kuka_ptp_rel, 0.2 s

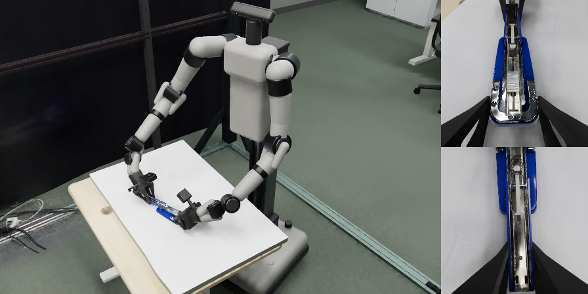R joints -7 32 -16 -68 -18 -18 -67, 463 -186 17, 1 64 -77, 100 -1 0, 24. L joints -4 12 -21 -63 -21 -17 -61, 461 -20 17, 0 -82 -57, -100 0 -1, 56. Torso joints 640. Base. Camera 1396 920 1255, -65 -51 -56, -62 78 0

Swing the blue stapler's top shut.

R: GRIP(19.2)
L: GRIP(15.6)
